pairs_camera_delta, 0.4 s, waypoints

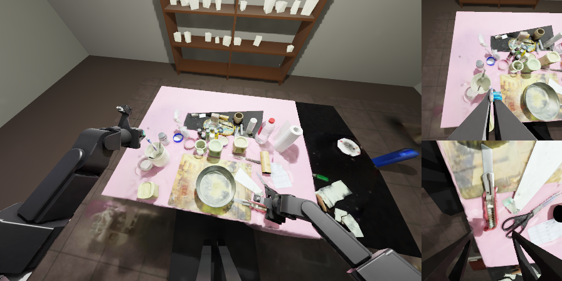R 277 317 599, -4 48 88, 34 -82 46, 71. L -275 -21 506, 15 -12 98, 98 15 -13, 4. Base. Camera 776, 0 -50 -87

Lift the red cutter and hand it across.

R: position x=+4 y=+9 z=+6 rotation rx=-0.7 ry=+1.2 rz=-1.3 grip=+1 | L: position x=-12 y=-1 z=+0 rotation rx=+0.4 ry=-1.7 rz=+0.3 grip=-4 | base forward=+0 left=+0 turn_left=+0.0
